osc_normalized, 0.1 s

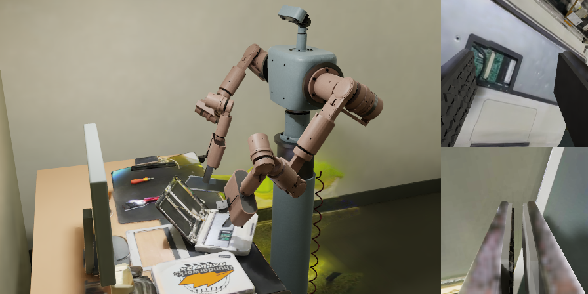R 375 -59 64, 28 -9 -96, -28 -96 1, 4. L 446 356 110, 13 -61 -78, -9 -79 60, 43. Camera 938 1679 873, -32 -88 -34, -94 34 0

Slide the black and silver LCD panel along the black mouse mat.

[-0.041, 0.019, -0.016, -0.007, 0.012, 0.010, 0.91, 0.000, 0.000, 0.000, 0.000, 0.000, 0.000, -0.01]
